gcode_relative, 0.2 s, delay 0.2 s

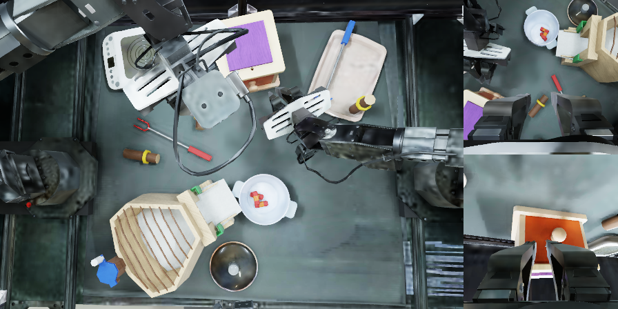R 196 -74 89, 59 34 -73, -46 89 4, 10. L 118 67 282, -29 -19 -94, -61 79 3, 26. Camera -1 5 702, 9 3 -100, 0 -100 -3

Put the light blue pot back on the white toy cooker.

T1 G91 G1 X-4.1 Y-14.9 Z4.0 A-0.1 B-1.1 C-1.7 S46.3
T2 G91 G1 X-4.6 Y-5.7 Z-7.1 A0.6 B-0.4 C1.5 S26.1
